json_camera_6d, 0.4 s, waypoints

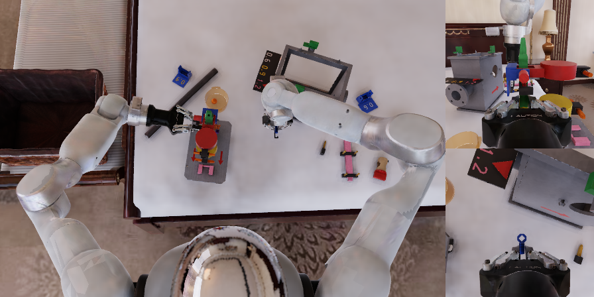R 178 -65 1294, 9 23 97, 100 -2 -9, 10. L -45 -72 1211, 98 16 14, -11 95 -30, 16. Camera 1278, 1 -31 -95
{"right": {"position": [0.178, -0.065, 1.294], "rotation": [0.000, -0.973, 0.232, 0.996, -0.021, -0.088], "gripper": 0.010}, "left": {"position": [-0.045, -0.072, 1.211], "rotation": [0.183, -0.276, -0.944, -0.109, 0.948, -0.299], "gripper": 0.016}}

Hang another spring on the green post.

{"right": {"position": [0.178, -0.074, 1.282], "rotation": [-0.002, -0.976, 0.220, 0.996, -0.021, -0.084], "gripper": 0.000}, "left": {"position": [-0.045, -0.072, 1.211], "rotation": [0.183, -0.277, -0.943, -0.110, 0.948, -0.299], "gripper": 0.000}}
